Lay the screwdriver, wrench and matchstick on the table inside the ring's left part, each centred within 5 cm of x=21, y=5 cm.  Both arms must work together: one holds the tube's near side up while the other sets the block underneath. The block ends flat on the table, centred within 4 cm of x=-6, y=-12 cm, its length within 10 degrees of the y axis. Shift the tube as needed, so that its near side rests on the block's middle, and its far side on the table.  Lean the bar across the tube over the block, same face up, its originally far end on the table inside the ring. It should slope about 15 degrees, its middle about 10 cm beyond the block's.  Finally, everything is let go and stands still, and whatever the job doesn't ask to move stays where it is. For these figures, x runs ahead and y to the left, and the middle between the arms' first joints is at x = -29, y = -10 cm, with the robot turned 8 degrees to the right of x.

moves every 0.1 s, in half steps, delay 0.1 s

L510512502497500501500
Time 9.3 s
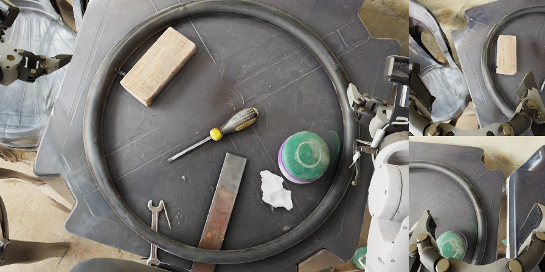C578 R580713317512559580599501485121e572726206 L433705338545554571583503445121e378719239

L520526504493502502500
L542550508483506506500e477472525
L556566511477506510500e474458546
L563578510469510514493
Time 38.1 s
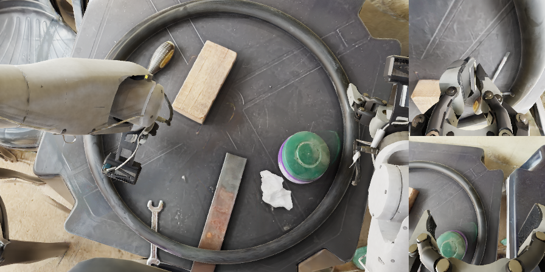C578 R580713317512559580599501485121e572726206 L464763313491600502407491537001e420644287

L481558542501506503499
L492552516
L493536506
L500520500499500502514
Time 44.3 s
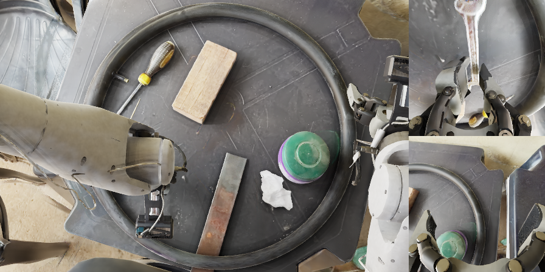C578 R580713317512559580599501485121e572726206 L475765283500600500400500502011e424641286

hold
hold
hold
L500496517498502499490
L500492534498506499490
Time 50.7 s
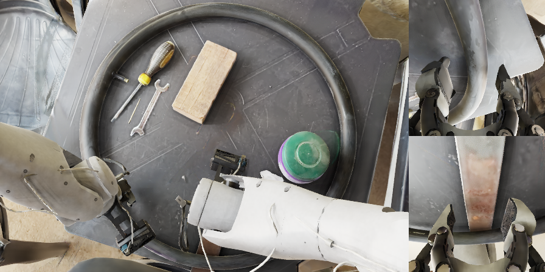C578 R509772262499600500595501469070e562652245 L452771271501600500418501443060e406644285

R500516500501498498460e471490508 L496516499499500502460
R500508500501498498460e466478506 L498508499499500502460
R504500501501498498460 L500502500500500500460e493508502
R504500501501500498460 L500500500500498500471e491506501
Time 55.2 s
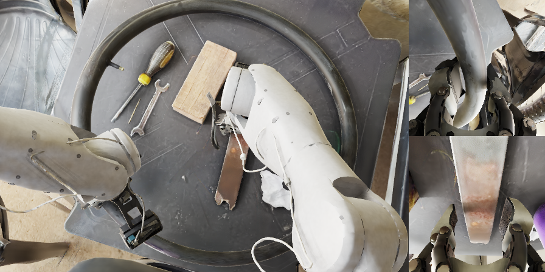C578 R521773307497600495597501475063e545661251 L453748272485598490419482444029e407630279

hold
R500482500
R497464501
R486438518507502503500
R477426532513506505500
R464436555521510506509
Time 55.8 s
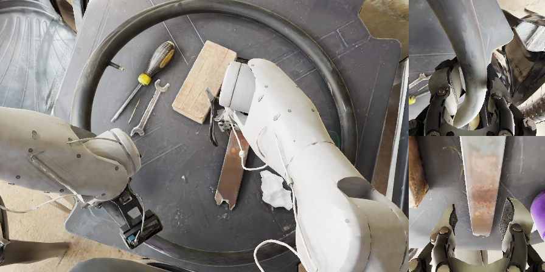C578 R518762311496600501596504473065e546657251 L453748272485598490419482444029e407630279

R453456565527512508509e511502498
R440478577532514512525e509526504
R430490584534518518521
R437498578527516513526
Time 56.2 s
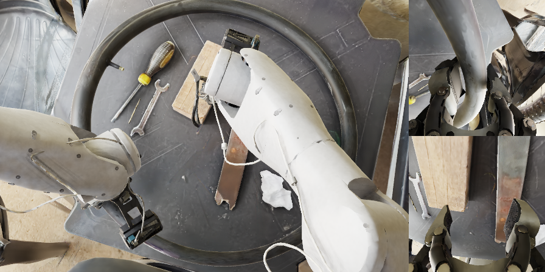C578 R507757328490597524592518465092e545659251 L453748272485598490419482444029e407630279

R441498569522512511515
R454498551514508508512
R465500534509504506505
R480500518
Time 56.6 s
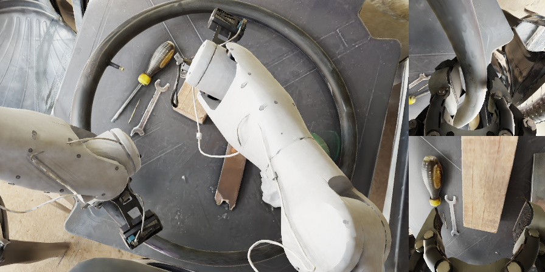C578 R500757337488594533589525462107e541664252 L453748272485598490419482444029e407630279

R491500505
hold
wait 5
R503512503495500502500
R506526507490500505500
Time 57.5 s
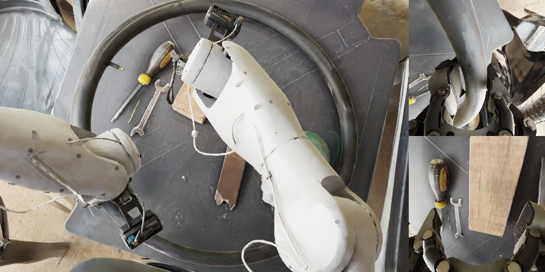C578 R499758338486594531589526462107e538669252 L453748272485598490419482444029e407630279

R508556507492500503500
R504576506495500502500
R501568498
R499546497
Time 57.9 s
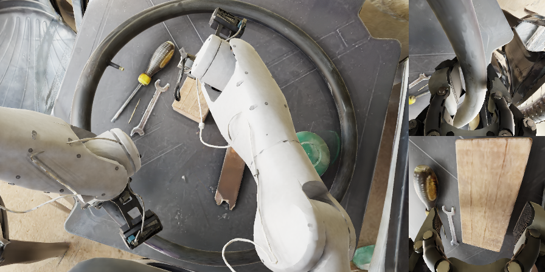C578 R500769339484595528588526461107e534677252 L453748272485598490419482444029e407630279

R498522499500500500460
R499510497500500500460
R498504499500500500460
R498502499498500499460e503510499
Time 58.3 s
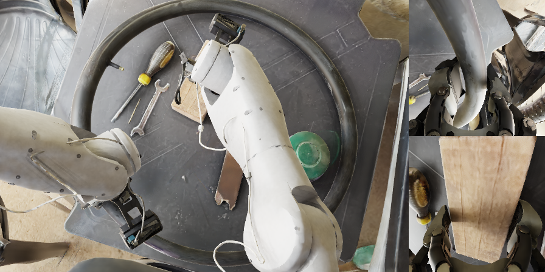C578 R500772339484595528588527461083e531682251 L453748272485598490419482444029e407630279

R498502499498500499460
R495502496499502502460
R497488497
R499476497
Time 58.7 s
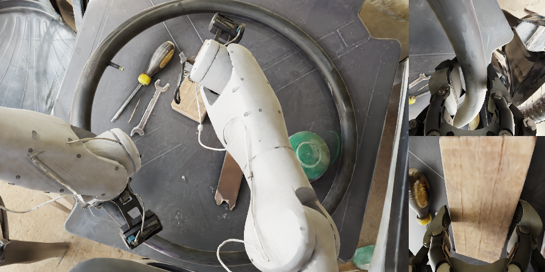C578 R500772338484595528588526461083e532681252 L453748272485598490419482444029e407630279

R503452503
R505434509
R503440510
R503454510
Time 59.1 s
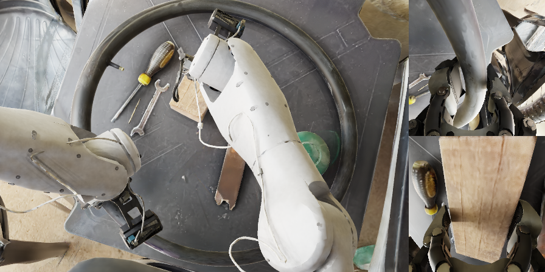C578 R500762338485595527588526461083e536675252 L453748272485598490419482444029e407630279

R500476504
R500486504
R500492504
R500492504
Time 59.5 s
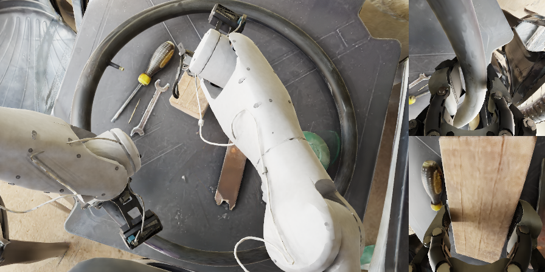C578 R500760338485595527588526461083e537672253 L453748272485598490419482444029e407630279

R500492504
R500496504
hold
hold
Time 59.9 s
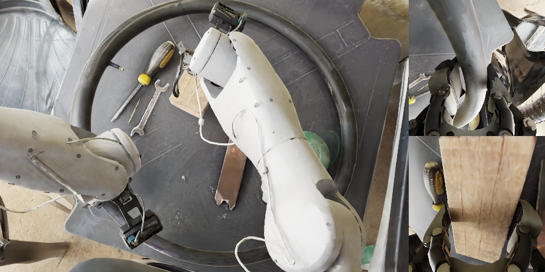C578 R500759339485595528588526461083e537672253 L453748272485598490419482444029e407630279

hold
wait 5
R500500485500494500490 L501494498
R499500470500490500490 L500486496
R501496442499476502490 L499474491499500504490
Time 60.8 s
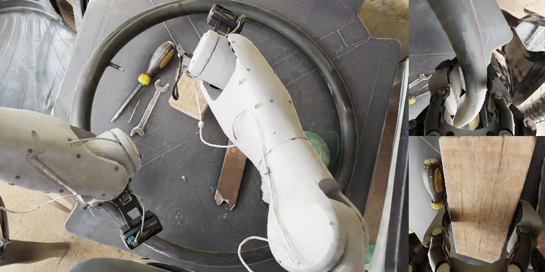C578 R499760334483595527591526467083e543668252 L452746271484598489419481444029e408628278

R503494426502464501490 L502466490500500506490
R506496414500456500490 L502464490499502508490
R505496412500450500490e567466481 L502466490499502508490
R506498414500446500490e559474480 L502466490499500508490
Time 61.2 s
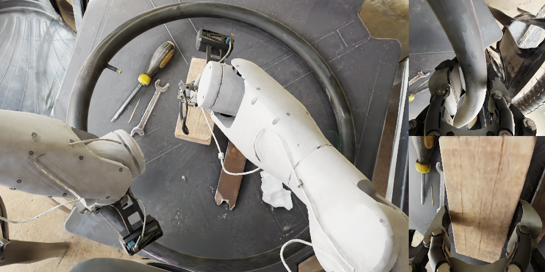C578 R499760317475595520597526499083e554660249 L452739268478597487420475445029e410623275

R500496416499446502490 L500464489499500508490
R502496419500446500490 L500466489499502508490
R505498420500444500490 L502468490500502506490e521466474
R505500420500444500490 L503474493
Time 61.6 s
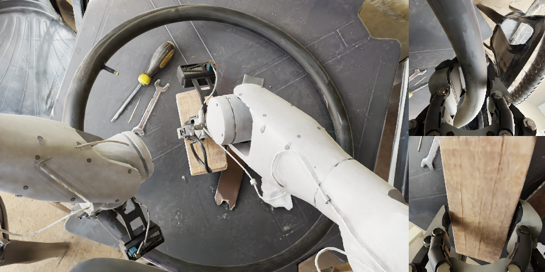C578 R498759301468594509588527539083e561656246 L452733265474595486421470446029e413618272

R505500422500444500490e527490487 L501480498499500502490
R503500422498444499490e526494489 L500490500
R498498422499444502490
R497498419499444502490
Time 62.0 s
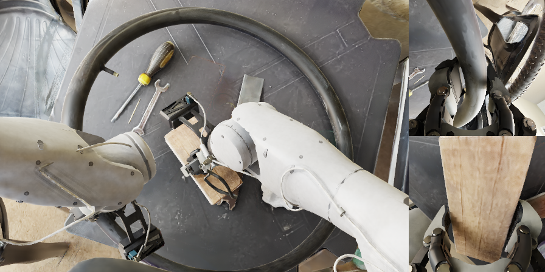C578 R498759285467594495564527572083e564653244 L452731265473595485421469446029e414615270

R502498419500446500490
R501500415500446500490
R500500412500446500490e516498491
R497512409500450500490e517510494
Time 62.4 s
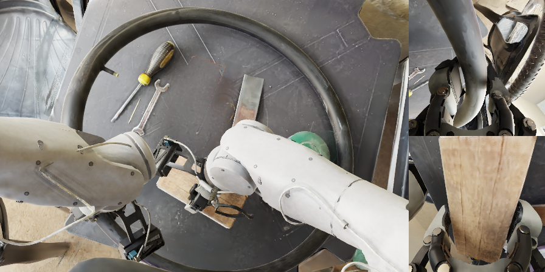C578 R498759271472595485536525590083e566651243 L452731265473595485421469446029e414615270

R491520406499454502490 Le509492495
R491536413497468503490 Le509492493
R492546426497480501490
R494542448496490500490
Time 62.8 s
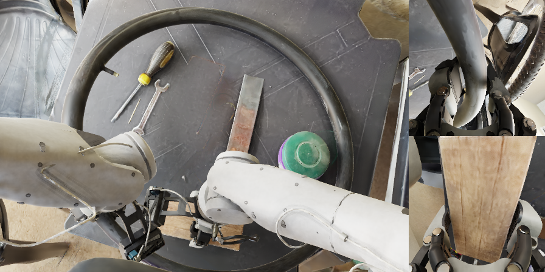C578 R497767255476595479512525596083e567654244 L452731265473595485422469446029e415614269

R495530464e505528504
R498518482498500499522e508520501
R498506489499502502522
R497500492499500502519
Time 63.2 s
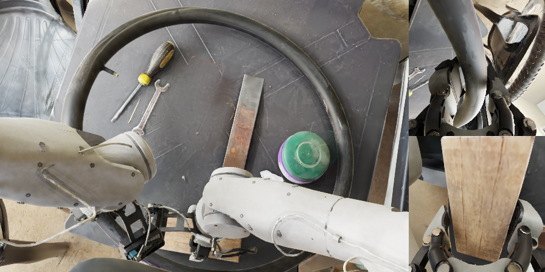C578 R497770252476594478512525596101e567657244 L452731265473595485422469446029e415614269

R500502494
R500502494
R500502494
R501502496
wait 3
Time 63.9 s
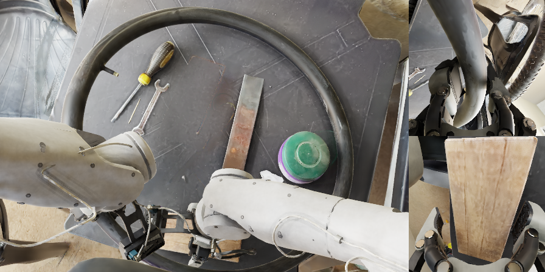C578 R497769251476594477511527596103e568656244 L452731265473595486422469446029e415614269

hold
R506482507
R510466513
R518454535501514496500
R524450548500528494500
R528464565502542490500 L501514509501500498490
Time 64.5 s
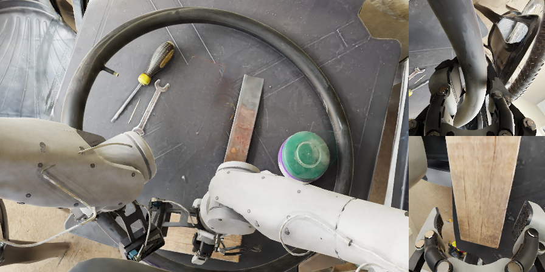C578 R500762255476594477521528594103e569653242 L452731265473595486422469446029e415615270

R530478572501548487500 L502528518501500496490
R530492572499554487492e512512496 L500550528503498493490
R528498576500560485492e511522500 L500564534503498488490
R525504568499562487489 L500568534501498486490
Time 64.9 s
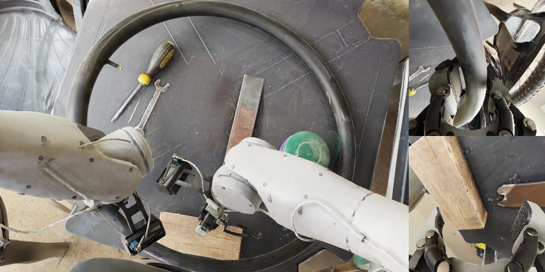C578 R507760271479597487563523574095e571653241 L453741273480597490419478445029e412623275

R524506565499562487493 L500568534502498484490
R524506565497562486490 L498570532505498483490
R522506564497562486493 L497570529504498484490e473554524
R521506566498560484490 L496568520501498487490e485548522
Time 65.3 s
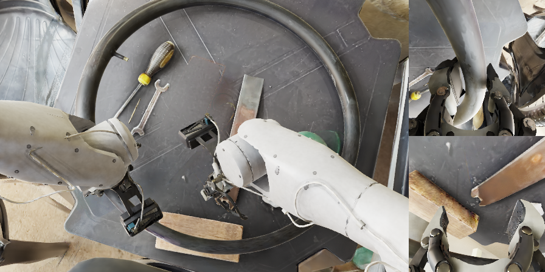C578 R512762282484598492589517542085e570657242 L454753280491599494417489445029e406633281

R521506566498560484493e483536515 L495566517502498490490
R521506568499560487490e481542516 L495550507500498494490
R520510570498560489493 L496534499
R522508569498550489492 L498518495
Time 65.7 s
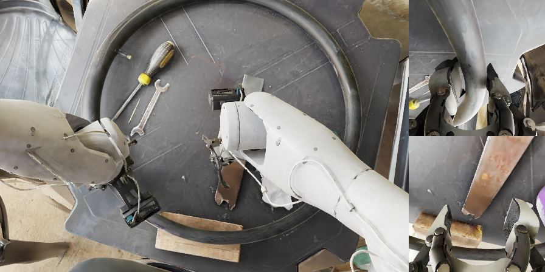C578 R518763295493600495600507499074e566662245 L454763283496600496417495444029e405639283

R521506566498542489495 L498508495
R515506551498530493500 L496502494
R507504537501518496500 L496502494
R504504517501508498500 L496502494
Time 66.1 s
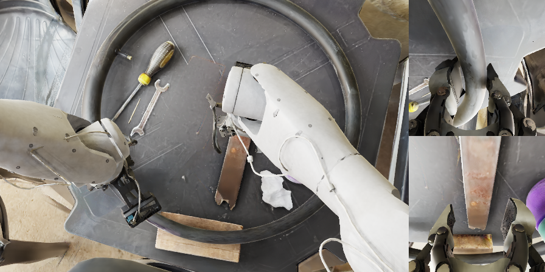C578 R521764305498600495597501477069e560666248 L454764283496600496417495444029e405641284

R502500507 L498502495
L498502495
L497502497
L499500497
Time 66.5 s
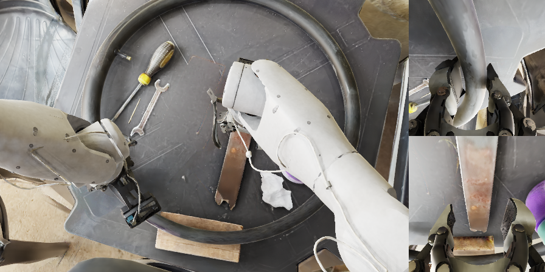C578 R521764306498600495597501476069e559668249 L453764282496600495418494444029e405641284

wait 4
R499522502 L500500500500500500532
R499546502 L500500500500500500532
R501554498 L500500500501500498527
R501548498 L502500501501500498508
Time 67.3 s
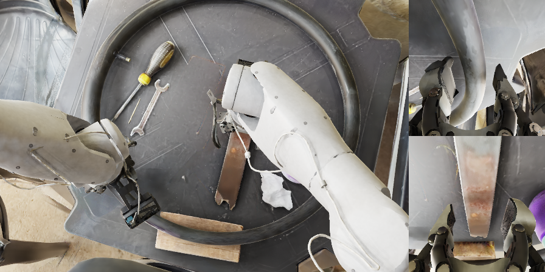C578 R521772306498600495597501476069e557671249 L453764282496600494418494444059e405640284

R500526500500500500460 L501488503
R500512500500500500460 L502476505
R499502502500500500460 L497452507
R502502501500500500460 L494434510
